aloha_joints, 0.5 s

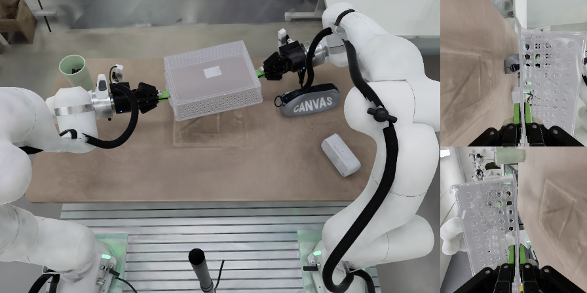R joints 1 27 -2 -104 71 84 -42, 548 -153 166, -27 94 -19, 5 -18 -98, 5. L joints -10 -6 3 -149 -102 113 56, 466 141 166, 26 -95 -18, 5 -18 98, 5. Camera -173 -26 1063, 45 0 -89, -1 -100 0
[-0.171, -0.107, 0.060, -2.593, -1.782, 1.967, 0.980, 0.06, 0.017, 0.465, -0.041, -1.819, 1.238, 1.462, -0.739, 0.06]

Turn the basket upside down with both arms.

[-0.242, -0.097, -0.026, -2.666, -2.000, 2.236, 1.080, 0.00, 0.062, 0.653, -0.044, -1.593, 1.076, 1.491, -0.742, 0.00]
